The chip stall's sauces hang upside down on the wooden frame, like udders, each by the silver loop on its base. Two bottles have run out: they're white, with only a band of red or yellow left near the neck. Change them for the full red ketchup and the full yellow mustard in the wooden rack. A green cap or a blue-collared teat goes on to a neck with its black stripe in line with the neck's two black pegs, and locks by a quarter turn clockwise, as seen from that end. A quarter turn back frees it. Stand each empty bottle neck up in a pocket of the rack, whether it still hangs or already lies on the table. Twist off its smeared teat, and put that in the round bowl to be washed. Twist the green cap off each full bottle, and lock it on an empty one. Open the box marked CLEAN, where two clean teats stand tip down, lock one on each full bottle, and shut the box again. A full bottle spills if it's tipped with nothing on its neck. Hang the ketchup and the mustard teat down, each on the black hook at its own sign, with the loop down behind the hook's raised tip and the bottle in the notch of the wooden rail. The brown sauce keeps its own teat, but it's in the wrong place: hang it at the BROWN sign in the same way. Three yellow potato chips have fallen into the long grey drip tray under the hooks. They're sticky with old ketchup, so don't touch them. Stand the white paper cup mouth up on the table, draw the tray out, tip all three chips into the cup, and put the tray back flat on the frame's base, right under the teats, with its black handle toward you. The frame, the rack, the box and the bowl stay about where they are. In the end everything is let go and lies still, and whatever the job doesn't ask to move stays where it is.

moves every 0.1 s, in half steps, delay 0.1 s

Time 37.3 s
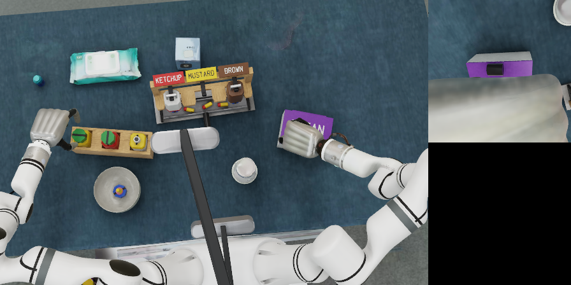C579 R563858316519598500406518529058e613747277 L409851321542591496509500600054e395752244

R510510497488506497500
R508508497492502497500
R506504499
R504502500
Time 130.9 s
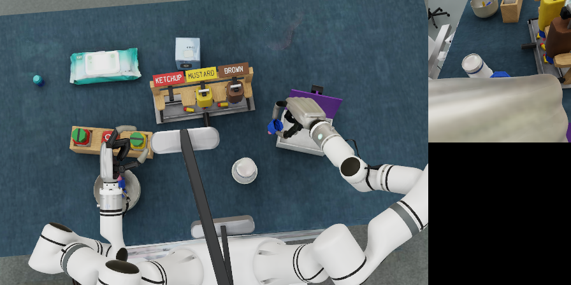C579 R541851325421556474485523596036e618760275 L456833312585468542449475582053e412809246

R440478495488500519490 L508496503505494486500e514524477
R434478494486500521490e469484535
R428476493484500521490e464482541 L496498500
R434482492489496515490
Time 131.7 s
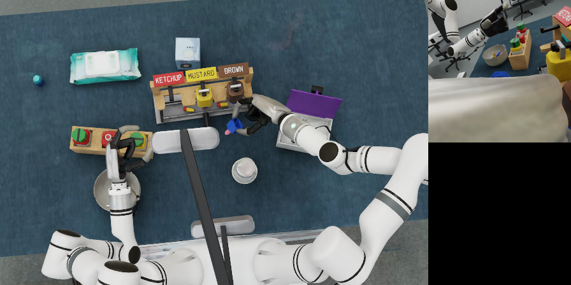C579 R514842324408525468478536591035e607759286 L457832312581462544446477581053e415813243

R431484490486500517490 Le495500488
R428482492486500519490 Le495500488
R428482492486500521490
R427482489484500521490e459512526
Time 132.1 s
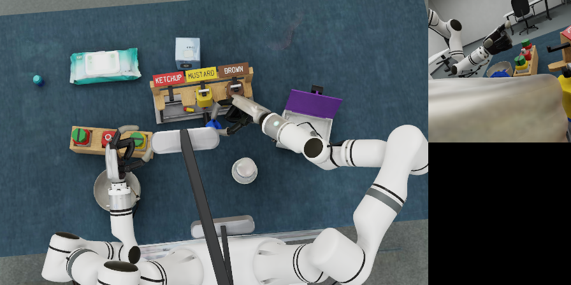C579 R500839322406510467473541587035e600762291 L457832312581461544445477580053e414813242

R457490492489500511490e466494521
R459494490495498510490
R444488495488502517490
R431482490484502521490e462524519
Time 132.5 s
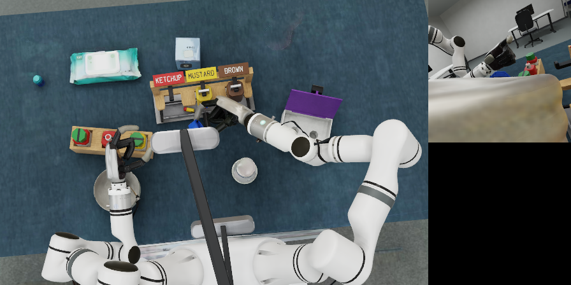C579 R489836321405497468470545584035e594765295 L457832312581462544445476580054e414813242

R433482490484502521490e460520518
R443490487489498515490
R453492490491498513490
R461490492491500513490
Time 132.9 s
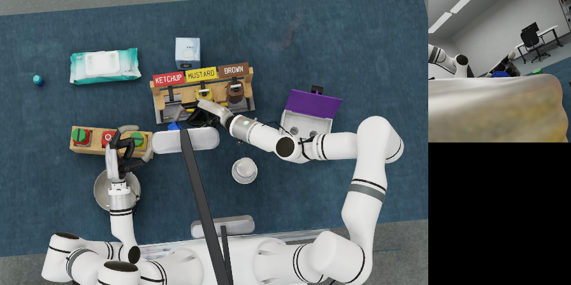C579 R477833320406482470465549580035e589770298 L457832312581462544445476580054e414813242

R476494496493500507490
R484496497495500506490e486502505
R482496498495502508490
R481500492497500506490
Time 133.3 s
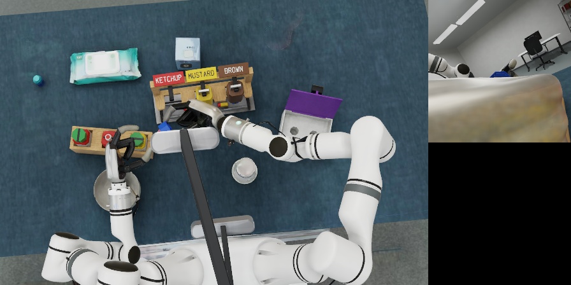C579 R472832319408475471462550578035e586773298 L457832312581462544445476580054e414813242

R484498497495500506490
R488496499495500506490
R488496499495500506490
R488498497496500504490e490502503
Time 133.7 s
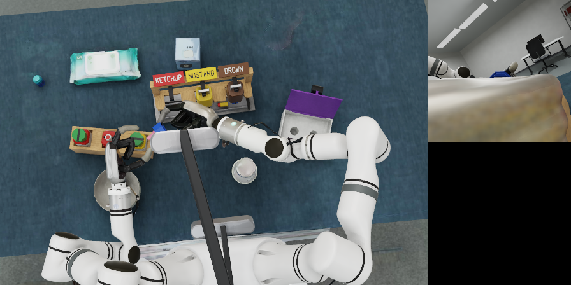C579 R469831319409471472460551577035e584776298 L457832312581462544445476580054e414813242

R490498497496502504490e488498503
R494500497
hold
hold
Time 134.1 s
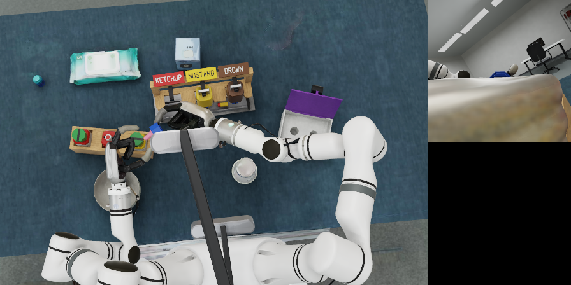C579 R468830318409469473460551576035e583776299 L457832312581462544445476580054e415813243

hold
L513498507500498504500
L523496514501498506500
L527492514
L523494512500498502500
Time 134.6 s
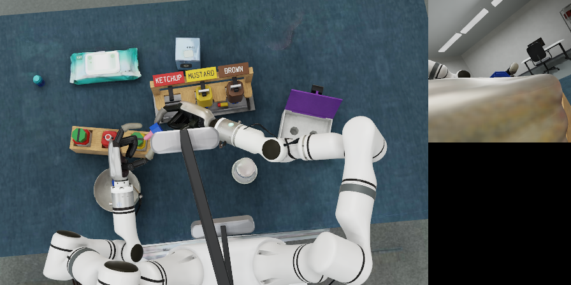C579 R468831318409469473460551576035e583776299 L460831314582464544446474580054e415813244

L513498507
L512498505
L511498507
L515498507
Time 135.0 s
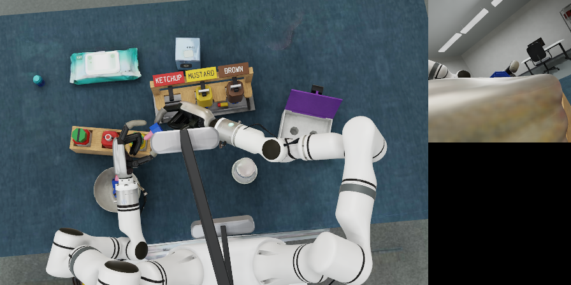C579 R468831318409469473460551576035e583776299 L462831315582465545445473579054e417814245

L513498507
L510500505
L508500505
L508500505
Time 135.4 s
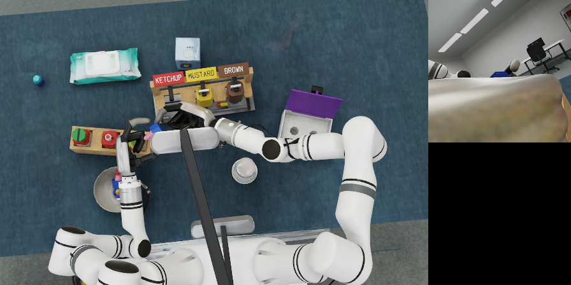C579 R468831318409469473460551576035e583776299 L464831316582465545445474579054e418814246

L506500503500500500460
L504500500500500500460
L502500500500500498468
L502500500500500498470
